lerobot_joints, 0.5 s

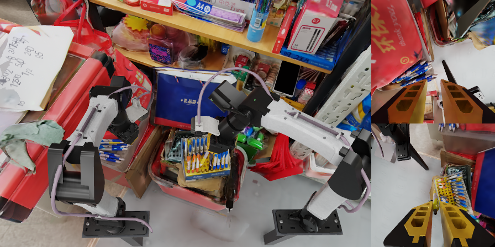R joints 48 97 86 -63 -22 -34, 196 8 183, -11 45 -89, 99 -4 -14, 11. L joints -6 88 66 -67 1 32, 264 281 115, 2 -1 -100, -61 -79 0, 22. Camera -158 87 959, 49 0 -87, -1 -100 0
{"right_j1.pos": 48.4, "right_j2.pos": 96.7, "right_j3.pos": 85.7, "right_j4.pos": -62.7, "right_j5.pos": -22.0, "right_j6.pos": -34.2, "right_grip.pos": 12, "left_j1.pos": -6.0, "left_j2.pos": 87.8, "left_j3.pos": 66.2, "left_j4.pos": -67.4, "left_j5.pos": 1.2, "left_j6.pos": 32.0, "left_grip.pos": 23}

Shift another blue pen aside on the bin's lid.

{"right_j1.pos": 45.3, "right_j2.pos": 107.8, "right_j3.pos": 90.1, "right_j4.pos": -68.7, "right_j5.pos": -24.3, "right_j6.pos": -51.3, "right_grip.pos": 0, "left_j1.pos": -4.6, "left_j2.pos": 80.0, "left_j3.pos": 50.3, "left_j4.pos": -53.8, "left_j5.pos": -10.3, "left_j6.pos": 87.9, "left_grip.pos": 12}
